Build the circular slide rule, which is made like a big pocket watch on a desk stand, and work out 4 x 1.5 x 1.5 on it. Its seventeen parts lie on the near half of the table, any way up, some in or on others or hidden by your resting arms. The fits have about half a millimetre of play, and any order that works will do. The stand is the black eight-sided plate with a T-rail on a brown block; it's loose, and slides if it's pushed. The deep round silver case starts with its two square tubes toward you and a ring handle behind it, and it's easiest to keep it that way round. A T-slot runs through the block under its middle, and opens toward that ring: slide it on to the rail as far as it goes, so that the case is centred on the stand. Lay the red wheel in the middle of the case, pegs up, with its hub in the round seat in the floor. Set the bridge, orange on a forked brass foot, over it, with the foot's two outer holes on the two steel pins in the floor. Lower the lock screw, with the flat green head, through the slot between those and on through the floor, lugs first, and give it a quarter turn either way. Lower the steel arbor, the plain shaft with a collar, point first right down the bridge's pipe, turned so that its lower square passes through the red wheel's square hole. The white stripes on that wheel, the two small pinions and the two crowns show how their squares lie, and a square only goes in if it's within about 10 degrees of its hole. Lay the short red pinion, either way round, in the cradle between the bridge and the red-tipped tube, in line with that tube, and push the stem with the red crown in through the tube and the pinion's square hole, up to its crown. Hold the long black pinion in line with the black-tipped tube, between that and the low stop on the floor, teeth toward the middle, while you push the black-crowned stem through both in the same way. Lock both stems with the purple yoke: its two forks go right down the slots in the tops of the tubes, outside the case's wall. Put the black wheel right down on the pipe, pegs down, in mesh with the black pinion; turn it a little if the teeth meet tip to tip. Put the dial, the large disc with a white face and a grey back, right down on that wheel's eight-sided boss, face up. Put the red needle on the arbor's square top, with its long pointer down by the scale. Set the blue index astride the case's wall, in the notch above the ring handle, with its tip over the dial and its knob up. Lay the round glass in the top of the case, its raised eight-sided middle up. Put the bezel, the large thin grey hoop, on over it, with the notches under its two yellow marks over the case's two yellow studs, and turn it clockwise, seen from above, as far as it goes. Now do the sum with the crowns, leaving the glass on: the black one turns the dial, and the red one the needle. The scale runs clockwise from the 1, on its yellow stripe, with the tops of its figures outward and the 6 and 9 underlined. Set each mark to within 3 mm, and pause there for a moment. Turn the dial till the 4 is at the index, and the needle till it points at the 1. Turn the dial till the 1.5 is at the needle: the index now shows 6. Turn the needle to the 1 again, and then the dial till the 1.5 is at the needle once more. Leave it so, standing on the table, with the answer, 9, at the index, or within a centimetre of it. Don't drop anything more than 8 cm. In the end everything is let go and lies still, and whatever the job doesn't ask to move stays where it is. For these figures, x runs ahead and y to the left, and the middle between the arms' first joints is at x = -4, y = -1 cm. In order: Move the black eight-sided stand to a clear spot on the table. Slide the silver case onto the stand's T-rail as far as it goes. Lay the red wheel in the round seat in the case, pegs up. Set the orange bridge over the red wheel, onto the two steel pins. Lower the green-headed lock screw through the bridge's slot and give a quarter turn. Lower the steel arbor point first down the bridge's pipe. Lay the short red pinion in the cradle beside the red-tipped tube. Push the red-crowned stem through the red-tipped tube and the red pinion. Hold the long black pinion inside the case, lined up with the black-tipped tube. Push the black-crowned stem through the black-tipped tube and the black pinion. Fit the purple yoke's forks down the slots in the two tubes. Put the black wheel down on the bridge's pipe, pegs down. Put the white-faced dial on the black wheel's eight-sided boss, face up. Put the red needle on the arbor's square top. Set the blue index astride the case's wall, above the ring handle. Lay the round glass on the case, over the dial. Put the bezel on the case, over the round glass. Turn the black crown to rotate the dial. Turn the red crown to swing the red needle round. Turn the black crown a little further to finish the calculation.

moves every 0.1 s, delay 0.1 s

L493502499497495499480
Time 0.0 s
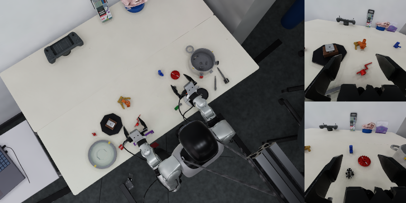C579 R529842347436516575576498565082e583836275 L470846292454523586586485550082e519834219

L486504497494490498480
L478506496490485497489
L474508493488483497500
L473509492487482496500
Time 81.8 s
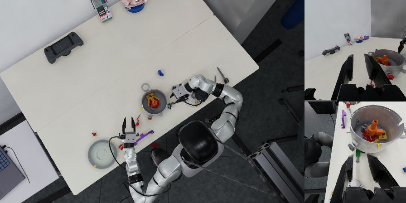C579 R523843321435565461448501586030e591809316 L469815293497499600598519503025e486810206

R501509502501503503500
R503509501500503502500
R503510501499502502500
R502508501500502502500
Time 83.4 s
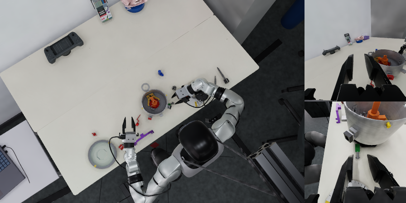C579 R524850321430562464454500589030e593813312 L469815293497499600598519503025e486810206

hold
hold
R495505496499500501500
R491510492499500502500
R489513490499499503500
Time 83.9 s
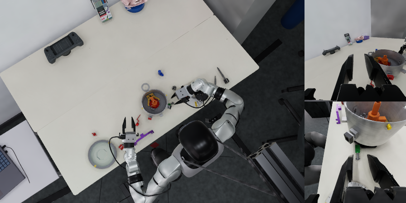C579 R522851320429560464454499589030e593814312 L469815293497499600598519503025e486810206

R494511493
R495509495
R495508496
R494508495
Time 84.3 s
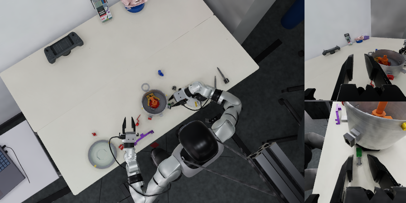C579 R520854318428559463453498588030e591816311 L469815293497499600598519503025e486810206

R494507496
R494506497
R494506497
R494506497
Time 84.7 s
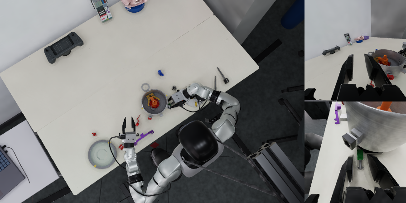C579 R518856317428559463453498588030e589818311 L469815293497499600598519503025e486810206

R496505498499500499477
R499503499499500499477
R500502500500500499487
R499501500500500499493
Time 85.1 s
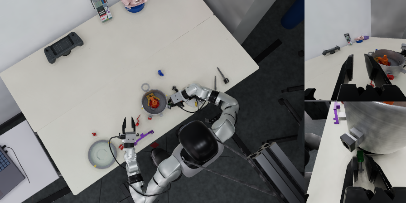C579 R517857316428559463453499589015e588819311 L469815293497499600598519503025e486810206

R499501500500500499493
R500501499500500499493
R500501499
hold
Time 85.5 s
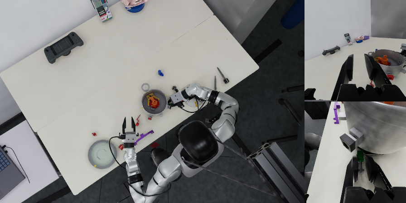C579 R517857316429559463453499588015e588819311 L469815293497499600598519503025e485810206

hold
hold
R505497502 L503500504497505496500
R510493505 L505499508494510492500
R517482508 L507500511491514488500
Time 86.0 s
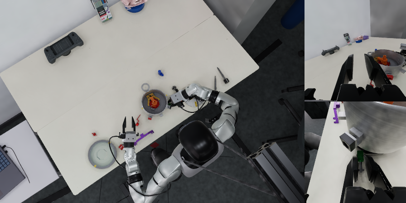C579 R519856318429561464454499589015e590817311 L470815295503502600598517497025e484808207

R520472510 L506502512490514486500
R516463507 L506503511490513486500
R512459505 L505503509490511487500
R508459502 L503504507491509489500
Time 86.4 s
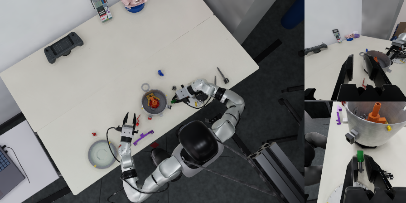C579 R525846321429561464454499589015e594812312 L473814299520511597598502479025e478805212

R498463502504498504490 L504503508490511488500
R489465502509497506490 L505502510490513487500
R481470503514495508490 L506502511488514486500
R478475504518495508490 L505506510487514485500
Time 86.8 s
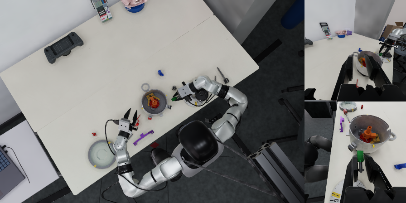C579 R523835321427560466451489587015e595807314 L476813303538516591592487464025e473803219

R475478505520495509490 L505505510487514485500
R475481503520495508490 L505506510486514484500
R475481504520496508490 L505506510486514484500
R476481504520496508490 L505505510487514485500
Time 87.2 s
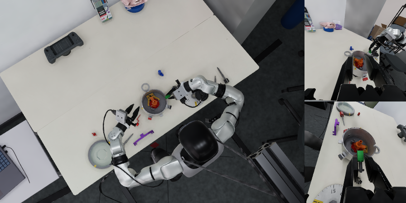C579 R513827323422558476449464578014e590806317 L479813307557519580580466451025e470802230

R476481505520496508490 L505505510487514486500
R475480505521495508490 L504504510487513487500
R476480504520495508490 L504502509488513487500
R479483504518496507490 L502504508489511489500
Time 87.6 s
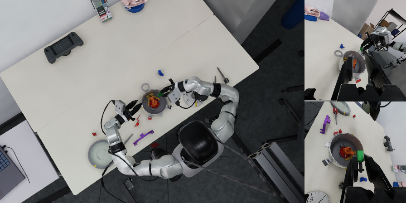C579 R504820324418555485450442564014e585806320 L482813311574518565563447443025e468801243

R484487504514497506490 L500502506491508491500
R488490504511498505490 L502502506494504495500
R491492504508499504490 L505501506497502498500
R493492503507499503490 L507499507
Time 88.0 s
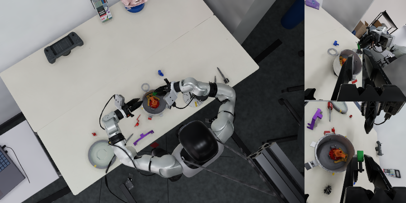C579 R499817324415552490452431554014e581805321 L484815313580517557553437443025e469800251

R494493503506499502490 L506497508
R494493503505499502490 L505496507501500499500
R494494503505499502490 L506495507
R494493503505499503490 L507494507501501499500
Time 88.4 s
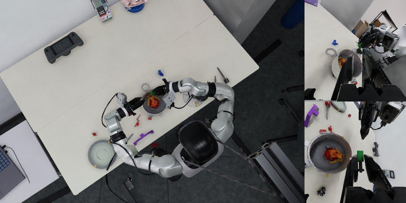C579 R497815325414551491452427549014e580805322 L486816315581518556553436444025e470801253

R495494503504499502490 L505494506
R497495502503500502490 L503493504
R498496502 L501493503
R499497502 L501493502
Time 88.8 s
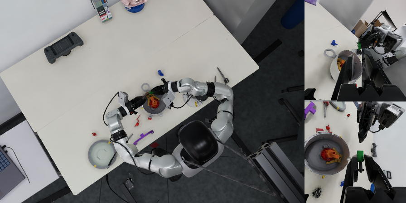C579 R496815325414550492453425547014e579805322 L487816316581518556553436444025e470801254

R500497502 L501493502
R500497501 L501494502
R500497501 L500495502
R500497501 L500497501
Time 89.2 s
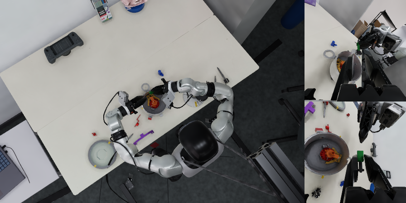C579 R496814325413549493453425546014e579805322 L487815317581517556552436443025e470801254

hold
hold
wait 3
L506501505500502499500
L511501510500503498500
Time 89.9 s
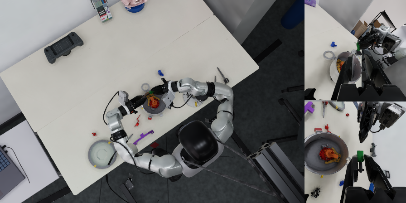C579 R496814325413549493454424546014e579805322 L488814317582516555552436443025e471800255

L512502512500504498500
L506503507
L504503504
L506503503
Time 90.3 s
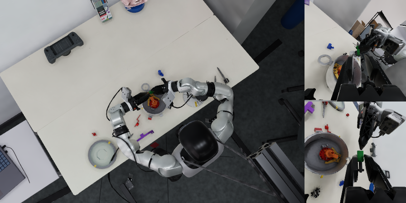C579 R496814325413549493454424546014e579805322 L491815320584514553548435441025e472801259

L508502505
L508501504
L507501504
L507500504
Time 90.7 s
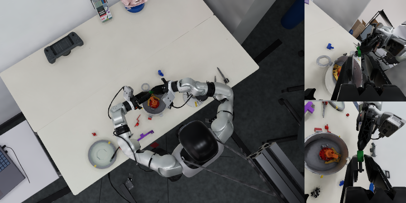C579 R496814325413549493454424546014e579805322 L494815322584515553549436441025e473801259

L507501504
L504501502500500499475
L503501501500500499475
L501501500500500499489
